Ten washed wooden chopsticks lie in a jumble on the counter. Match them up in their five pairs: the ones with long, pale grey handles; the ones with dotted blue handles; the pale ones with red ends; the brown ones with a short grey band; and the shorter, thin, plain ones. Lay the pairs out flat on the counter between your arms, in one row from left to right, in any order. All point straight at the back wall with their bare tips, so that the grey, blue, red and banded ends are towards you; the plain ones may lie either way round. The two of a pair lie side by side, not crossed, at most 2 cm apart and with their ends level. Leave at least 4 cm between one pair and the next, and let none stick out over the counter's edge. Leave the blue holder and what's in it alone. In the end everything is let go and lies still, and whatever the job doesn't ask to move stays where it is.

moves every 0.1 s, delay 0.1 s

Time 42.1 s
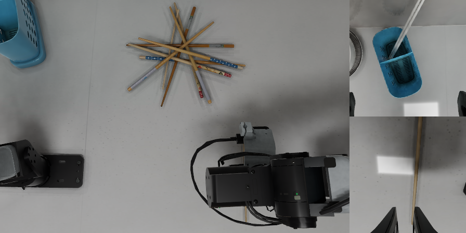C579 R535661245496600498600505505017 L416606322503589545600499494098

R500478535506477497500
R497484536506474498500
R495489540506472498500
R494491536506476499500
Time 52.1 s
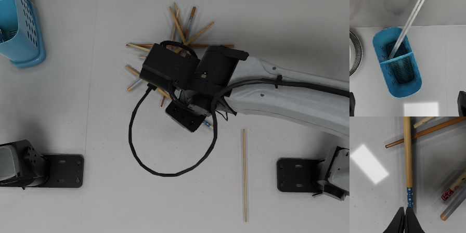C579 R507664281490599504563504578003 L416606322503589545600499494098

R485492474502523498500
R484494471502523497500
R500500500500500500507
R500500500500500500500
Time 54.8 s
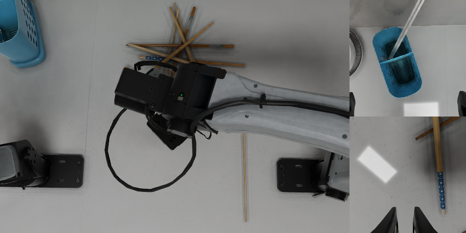C579 R501658275492600502572505570017 L416606322503589545600499494098

R500496524501489497500
R499496520501489497500
R496494521501490499500
R496494520501492500500
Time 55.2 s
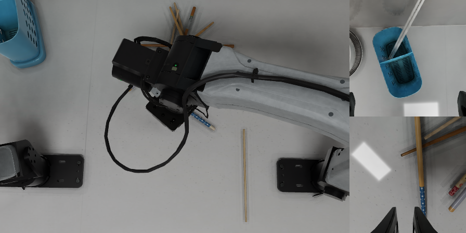C579 R501658282495600501565503576017 L416606322503589545600499494098

R498497516501493499500
R497499512501493499500
R497500510501494499500
R498501508501496500500
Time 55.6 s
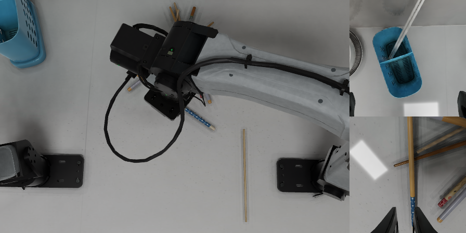C579 R500658287495600501560502580017 L416606322503589545600499494098

R498501507
R498502506
R499503505
R499505504
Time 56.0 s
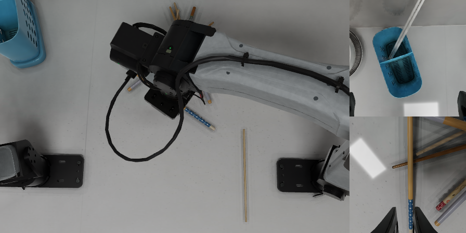C579 R500659287495600501558502581017 L416606322503589545600499494098

R501504504
R501503504
R501502504
R501502503
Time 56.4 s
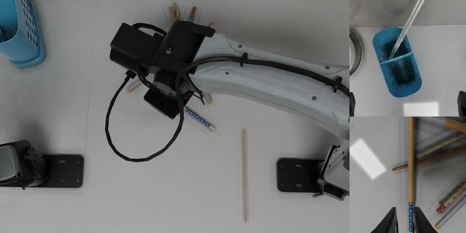C579 R500660288495600501558502581017 L416606322503589545600499494098

R502502503
R502502503
R502501503
R501501503
R501501502
R501501502
R501500502
R501500502
R501500502
R501500502
R501500502
R501500502
R501500502
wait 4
R500503501
R500506501
R499517502
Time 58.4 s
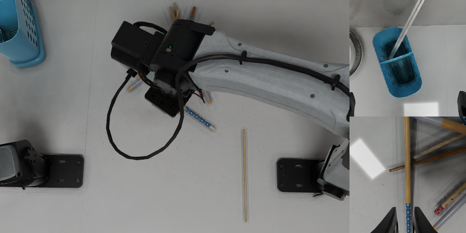C579 R500661288495600502558501581017 L416606322503589545600499494098

R499524502
R499525502
R498521502
R496516503
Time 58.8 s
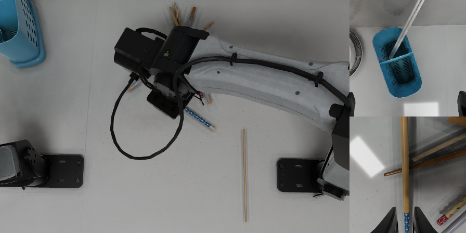C579 R501667288497600501558501581017 L416606322503589545600499494098

R496514502
R497513502
R497513501
R498511501
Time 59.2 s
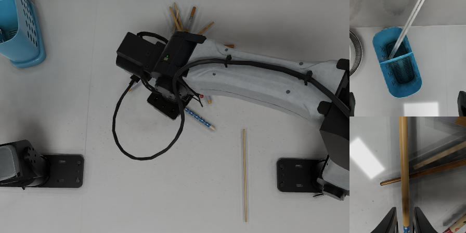C579 R500671289496600501558501581017 L416606322503589545600499494098

R498511501
R499510500
R499509500
R500506500
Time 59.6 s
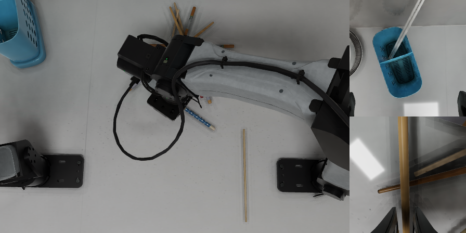C579 R500674289496600501558501581017 L416606322503589545600499494098

R499504500
R500503500
R500502500
R501502500
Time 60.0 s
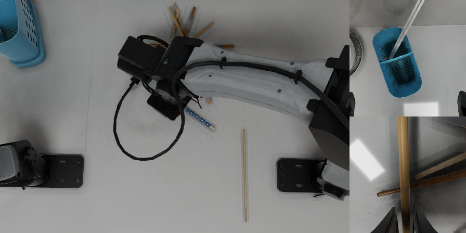C579 R500675289495600502558501581017 L416606322503589545600499494098

R501502499
R501502499
R501502499
R501503499
R501502499
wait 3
R500501500501500500495
R500501500501500500495
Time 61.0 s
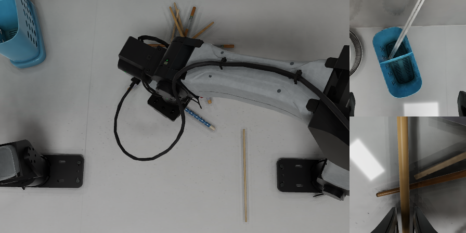C579 R500675289495600502558501581016 L416606322503589545600499494098

R500501500501500500494
R499500499500500500495
R499500499500500500495
R499500499500500500495
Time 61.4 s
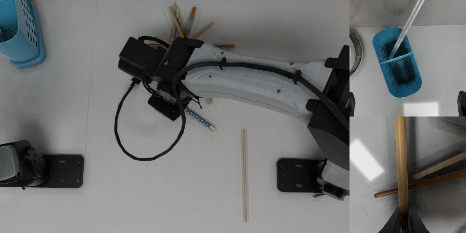C579 R500675289496600502558501581008 L416606322503589545600499494098

R499500499500500500495
R499500499500500500495
R499500499500500500495
R499500499500500500507
hold
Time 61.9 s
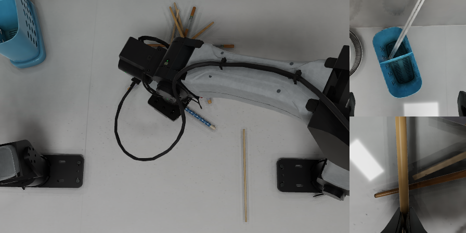C579 R500675289496600502558501581006 L416606322503589545600499494098

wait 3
R499497501
R498495501500501501500
R498487501
R498480501
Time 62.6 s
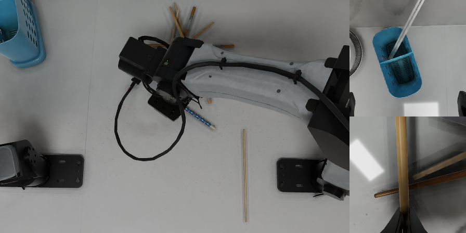C579 R500675289496600502558501581006 L416606322503589545600499494098

R497472500501502501500
R496466498501503501500
R495468490500510501500
R494470482500517501500
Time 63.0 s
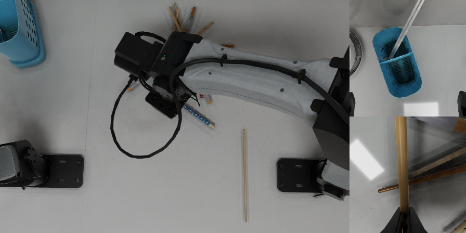C579 R499671290497600502560500580006 L416606322503589545600499494098

R490477468500522501500
R488480460500525501500
R485482457500527502500
R484483458500529502500
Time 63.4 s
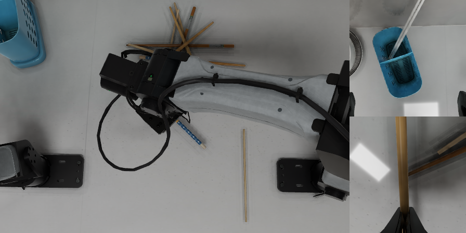C579 R496668280500600502573499569006 L416606322503589545600499494098

R489485472500524502500
R489488472500524502500
R489491469499525501500
R491493475499520500500
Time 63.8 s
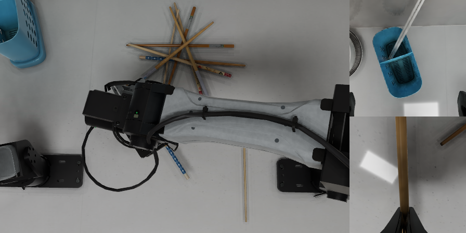C579 R492666269499600502586500551006 L416606322503589545600499494098

R489494469499521500500
R489496466498523499500
R492496472499520499500
R490496467498521500500
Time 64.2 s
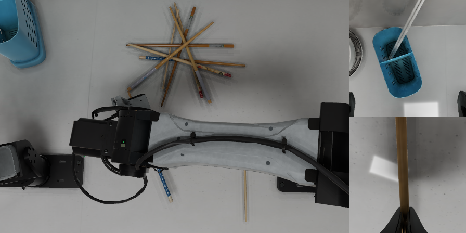C579 R488666259499600502594500535006 L416606322503589545600499494098

R490496465498523500500
R492495473498519500500
R493500474497520499500
R496505477497522499500
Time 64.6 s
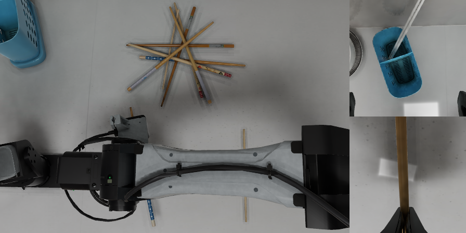C579 R484666250499600501598501518006 L416606322503589545600499494098

R497504483497518499500
R498508487498513500500
R497510490498509501500
R497512493498507501500
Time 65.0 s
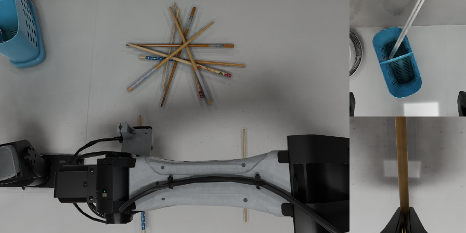C579 R483668246500600500600500502006 L416606322503589545600499494098

R501512494498504499500
R502511494
R502510495
R503510495
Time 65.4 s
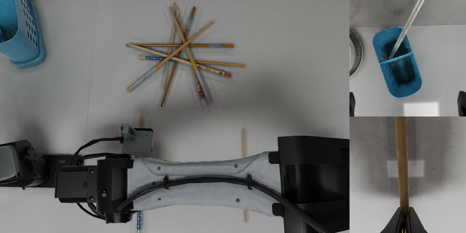C579 R482671245500600500600500498006 L416606322503589545600499494098

R504511495
R504510495
R503509495
R503508495
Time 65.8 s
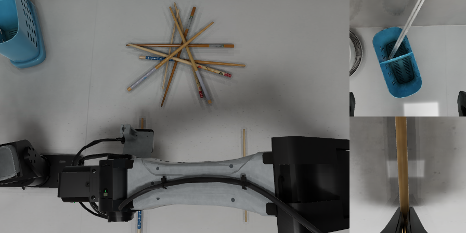C579 R482674245500600500600500497006 L416606322503589545600499494098

R503506495
R504504495
R504503495
R504502495
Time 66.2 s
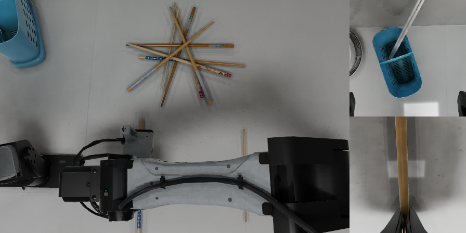C579 R482675245499600500600501497006 L416606322503589545600499494098

R504502495
R504502495
R505502495
R504502495
R504502495
R505502495
R505502495
R505501495
R505501495
R505501495
R505501495
R505501495
R504501496
R503501497
R503500499
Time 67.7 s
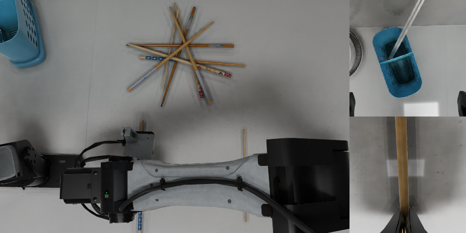C579 R483676244500600499600500498006 L416606322503589545600499494098

R503500500
R502500500
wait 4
R502499500500500500514
R501499500500500500511
R501499500500500500507
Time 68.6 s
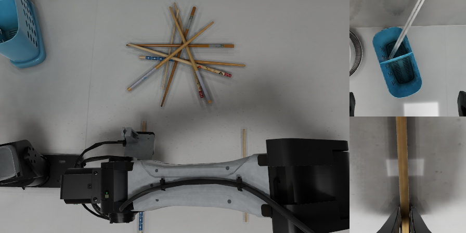C579 R483676244500600499600500497014 L416606322503589545600499494098

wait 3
R499497500
R498495500500500501500
R498487500
R497479500
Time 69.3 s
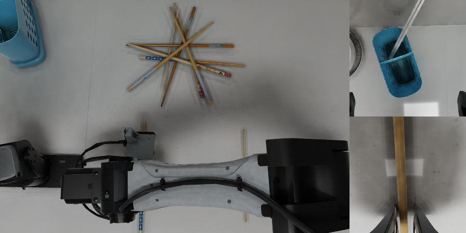C579 R483676244501600499600499497018 L416606322503589545600499494098

R496467501501501502500
R494456502501503503500
R496451514502510503500
R500449526503516503500
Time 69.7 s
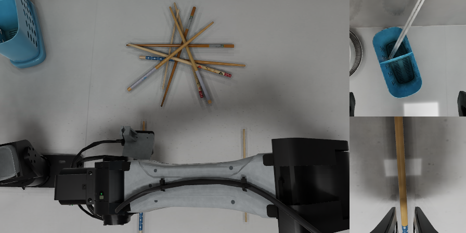C579 R483671244502600499600498496018 L416606322503589545600499494098

R503457539504520502500
R505466549505521501500
R506474553506520501500
R506480552507519501500
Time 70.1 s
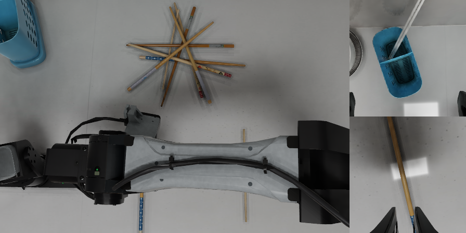C579 R483661253502600499598498478018 L416606322503589545600499494098

R504482551507518501500
R502483552507517502500
R500486539506512502500
R502491540506513501500
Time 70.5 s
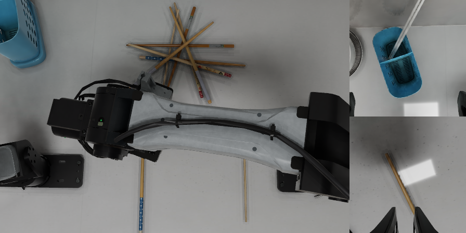C579 R485658268503600502592498461018 L416606322503589545600499494098

R503494542506514499500
R503495549506516499500
R502497541505513499500
R505498542505513498500
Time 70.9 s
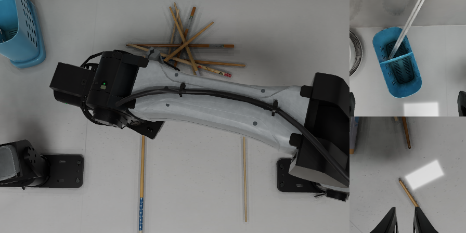C579 R486657279504600505585499448018 L416606322503589545600499494098

R504498542505514497500
R503497547505515497500
R504497539505512498500
R508498536505513497500
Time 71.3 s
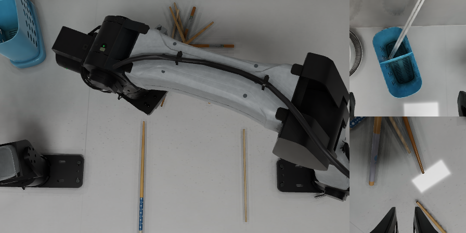C579 R486657290506600506577499437018 L416606322503589545600499494098

R508497531505513496500
R504497531505513497500
R504498528504512497500
R507499523504509497500
